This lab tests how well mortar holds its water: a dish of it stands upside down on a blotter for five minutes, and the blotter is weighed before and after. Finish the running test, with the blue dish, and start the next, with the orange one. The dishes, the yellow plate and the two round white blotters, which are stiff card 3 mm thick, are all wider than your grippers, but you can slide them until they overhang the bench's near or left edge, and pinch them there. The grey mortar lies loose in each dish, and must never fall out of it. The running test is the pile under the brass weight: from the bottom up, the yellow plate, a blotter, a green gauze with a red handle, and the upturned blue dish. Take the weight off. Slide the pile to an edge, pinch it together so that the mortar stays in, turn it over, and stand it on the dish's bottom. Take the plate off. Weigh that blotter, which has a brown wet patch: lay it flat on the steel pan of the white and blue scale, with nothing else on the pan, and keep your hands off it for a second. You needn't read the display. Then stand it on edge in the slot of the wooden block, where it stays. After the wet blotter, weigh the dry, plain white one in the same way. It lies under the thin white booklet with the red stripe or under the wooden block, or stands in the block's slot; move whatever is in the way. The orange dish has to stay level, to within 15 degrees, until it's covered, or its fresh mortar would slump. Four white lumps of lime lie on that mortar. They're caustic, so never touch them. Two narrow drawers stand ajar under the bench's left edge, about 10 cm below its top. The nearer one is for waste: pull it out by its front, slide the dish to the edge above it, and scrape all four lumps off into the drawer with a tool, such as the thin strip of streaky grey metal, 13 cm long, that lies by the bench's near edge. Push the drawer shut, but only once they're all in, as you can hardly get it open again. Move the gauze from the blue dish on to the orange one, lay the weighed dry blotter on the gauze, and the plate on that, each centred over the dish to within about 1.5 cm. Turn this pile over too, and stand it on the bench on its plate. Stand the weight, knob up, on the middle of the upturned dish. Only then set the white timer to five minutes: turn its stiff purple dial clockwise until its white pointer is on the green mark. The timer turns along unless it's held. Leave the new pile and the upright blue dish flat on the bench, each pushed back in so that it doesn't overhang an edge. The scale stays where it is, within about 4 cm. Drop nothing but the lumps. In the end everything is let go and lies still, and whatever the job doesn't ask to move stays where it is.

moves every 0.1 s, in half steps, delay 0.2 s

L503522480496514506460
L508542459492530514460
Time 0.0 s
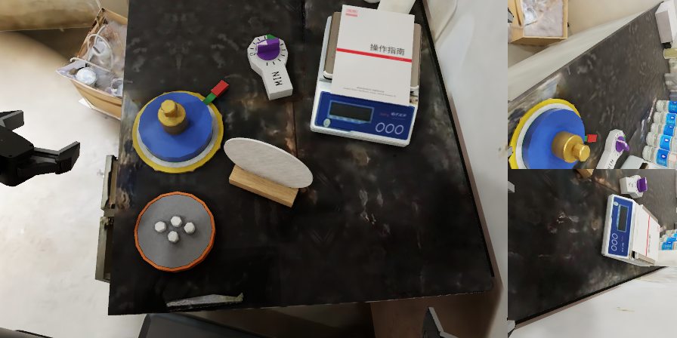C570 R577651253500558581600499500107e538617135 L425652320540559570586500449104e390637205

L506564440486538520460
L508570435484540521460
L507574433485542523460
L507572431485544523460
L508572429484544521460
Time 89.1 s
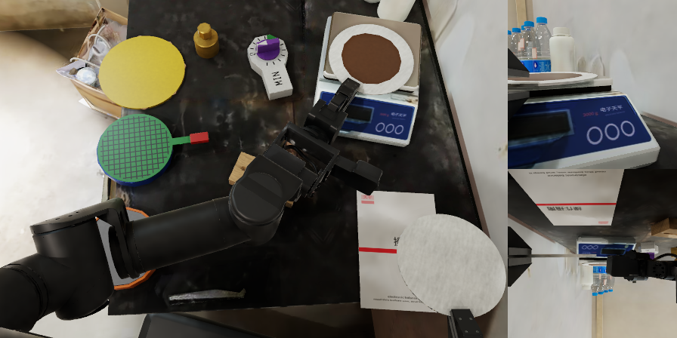C570 R577654248499515599500401515003e537612131 L549662346555515582491599487016e445639261

L477506460
L478506459e463508499
L487506475e477502506
L500500489
hold
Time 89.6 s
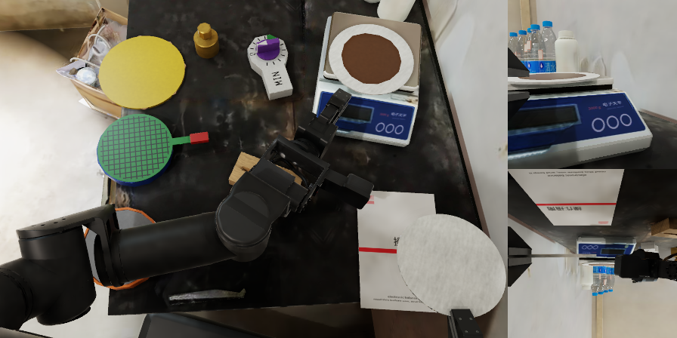C570 R577654248499515599500401515003e537612131 L544662339555516582491599487016e440641260

hold
hold
hold
hold
hold
hold
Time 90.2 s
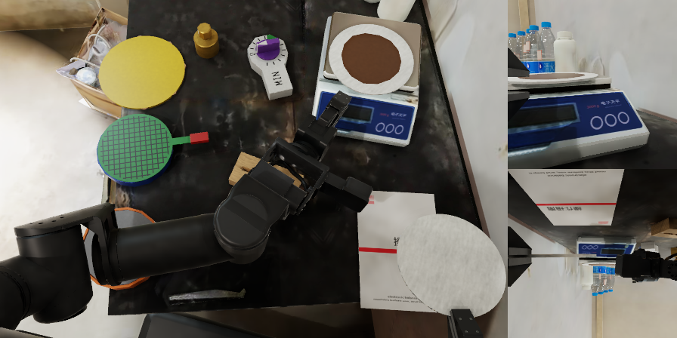C570 R577654248499515599500401515003e537612131 L544661339555515582491599488016e439640260

hold
hold
hold
hold
hold
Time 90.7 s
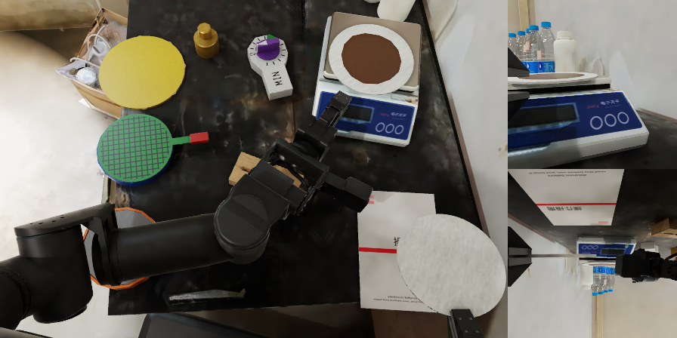C570 R577654248499515599500401515003e537612131 L544661339555515582491599487016e439640260

hold
hold
L511500519
L523500538
L524498549
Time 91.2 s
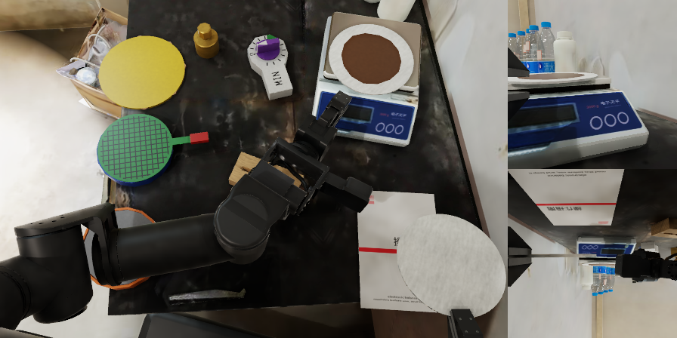C570 R577654248499515599500401515003e537612131 L545662339555516582491599487016e441640261

L522502543
L512502526e517482522
L502500510e502490516
L499498503501502502484
L498500501500500500484
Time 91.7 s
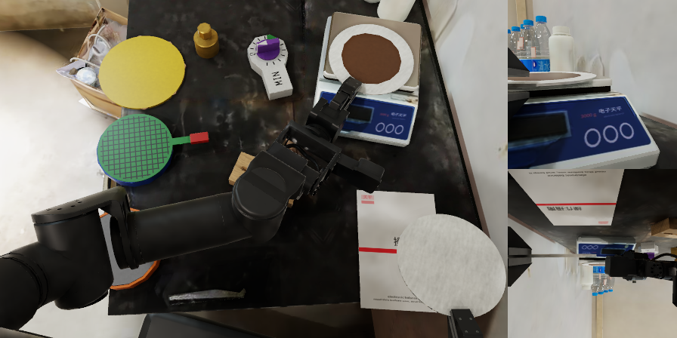C570 R577654248499515599500401515003e537612131 L550662347555516582491599487016e447636265

L499500503500500500492
hold
hold
hold
L498472501
L498444501
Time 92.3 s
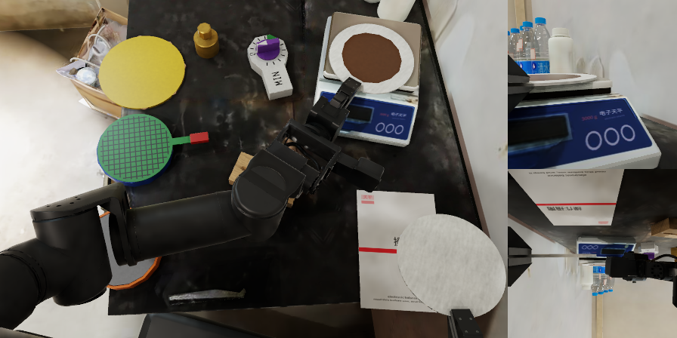C570 R577654248499515599500401515003e537612131 L549661347555516582491599487004e446635266

L500432500
L502440499
L500466500
L500486500e496492512
Le497494510
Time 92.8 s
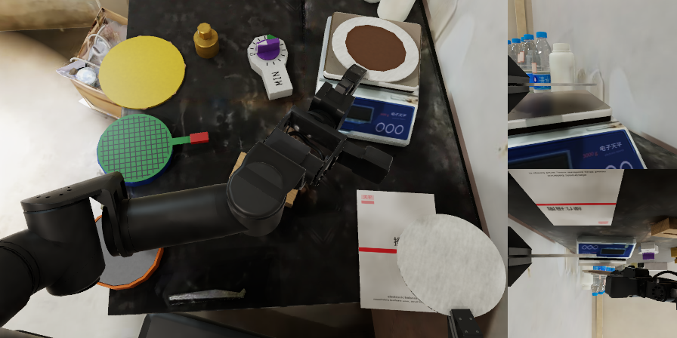C570 R577654248499515599500401515003e537612131 L550649347555516582491599487003e444634269

L500494500
L500496500
hold
hold
hold
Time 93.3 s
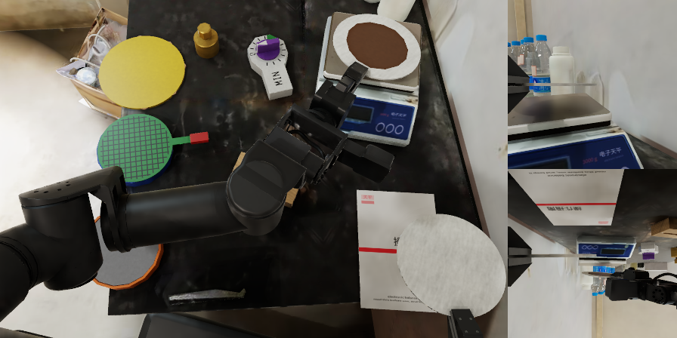C570 R577654248499515599500401515003e537612131 L549649346556518581491598484003e437633271

L475492486485510493498
L453484471467520487498
L437476468460524483498
L439472461459524481498
L435472462459524481498
L435474462457524482498
L434474467459524481498
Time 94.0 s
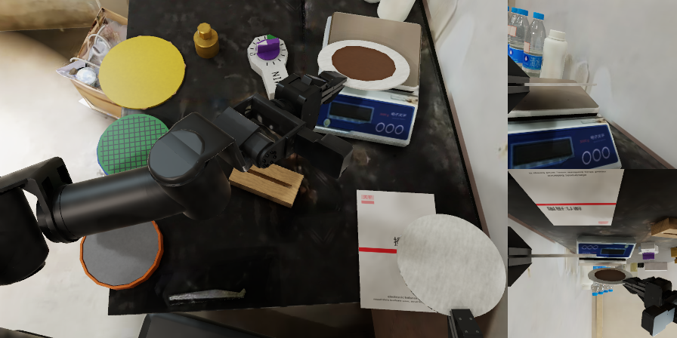C570 R577654248499515599500401515003e537612131 L537645337574533559497589454003e419634271

L434472465459524481498
L432478467457522486498
L433480469458522490498
L435486469457520494498
L434490471457520499498
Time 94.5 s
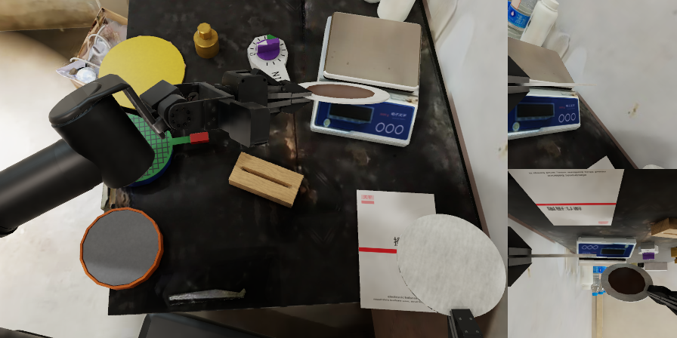C570 R577654248499515599500401515003e537612131 L521640327589539525494563423003e401631269

L438492470456522503498
L436496472458520507498
L437498474457520512498
L438500476456522514498
L444504480461520515498
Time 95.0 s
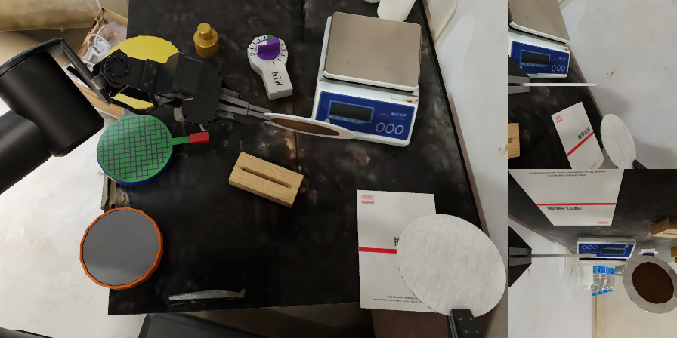C570 R577654248499515599500401515003e537612131 L505639317588546488474526407003e393626269

L449508483464516513498
L469524490479510508498
L487542499492504503498
L497532497
L500516496
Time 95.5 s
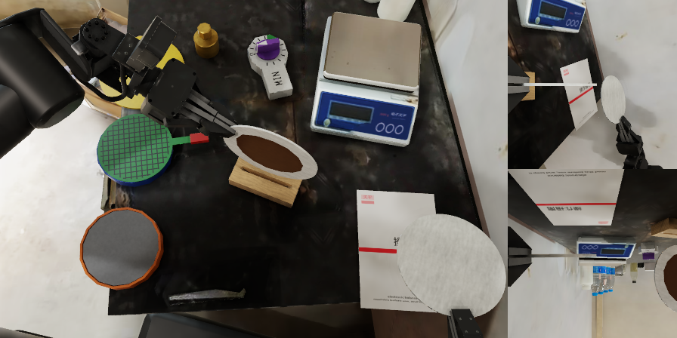C570 R577654248499515599500401515003e537612131 L495643314581547466461501408003e391622271

hold
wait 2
L499504496
L497506497500498500498
L497504497
hold
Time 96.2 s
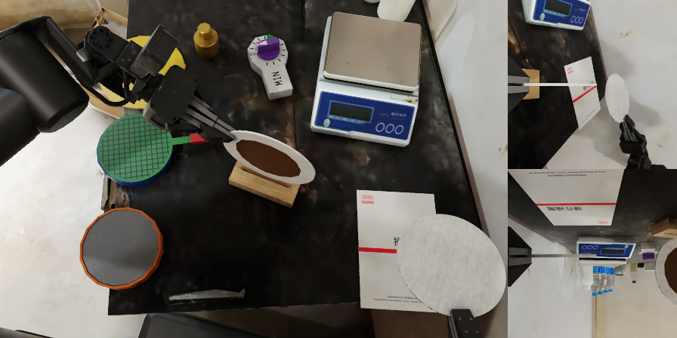C570 R577654248499515599500401515003e537612131 L495646313581547466461500408003e391623270

L498510501
L499524503
L498532501
L501532497
L502518499
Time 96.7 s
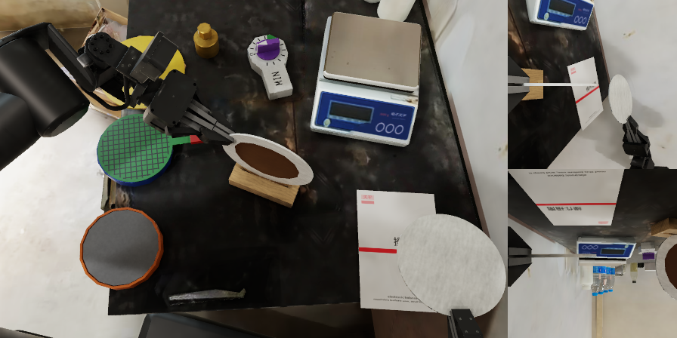C570 R577654248499515599500401515003e537612131 L495650313581547466461500408003e391624269

L502508499
L500502500
hold
R497496533 L500500500500500500528
R493492567 L500500500500500500528
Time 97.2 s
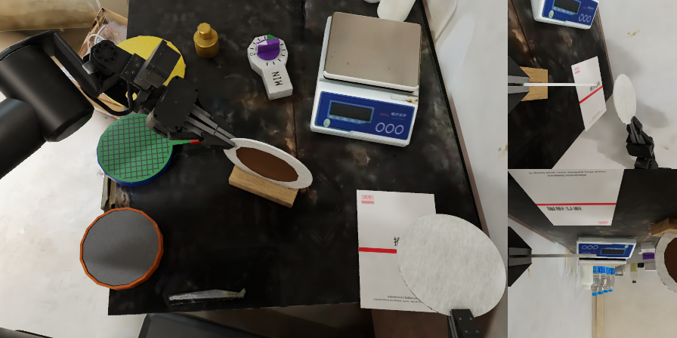C570 R577654248499515599500401515003e539613133 L495651313581547466462500408003e392625269

R488480605e550544533 L500500500500500500522
R485478625e564552547 L500500500500500500507
R477478634 L472500510
R480476635 L444500523
R482478635 L432516534500486506516
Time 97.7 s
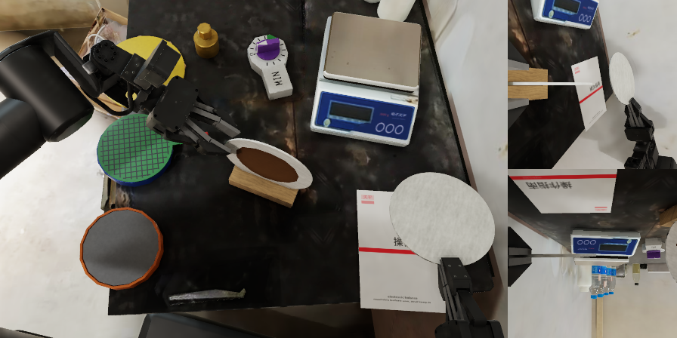C570 R575653273500517599500401517003e547623142 L494651313581547465461500408030e390624268

R482480635504496499498e548564602 L438528534502474510516
R480484635504494500498e552556611 L446542526502464516512
R480486635 L453550524501458521500
R478492636502494499498 L456554520501456521500
R478490636502494499498 L458552520501456519500
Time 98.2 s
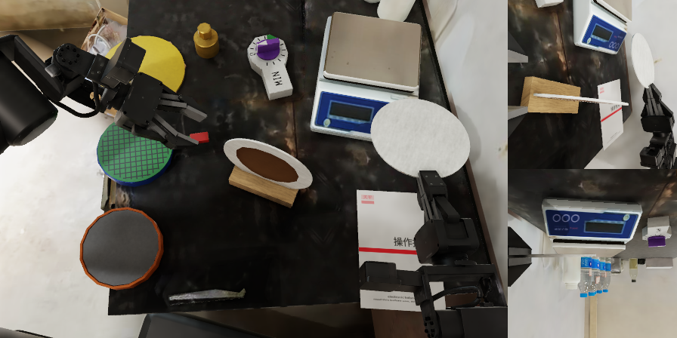C570 R570650306498516599500401516003e557639167 L479659322581557487485499401046e381621263

R479492634500494500498 L461546516500460517500
R478492632503494501498 L468538512501466515500
R483494615503494501498 L482520504501482508500e500512483
R483496598e520490595 L495506498e504510492
R491512557502496499498e518490555
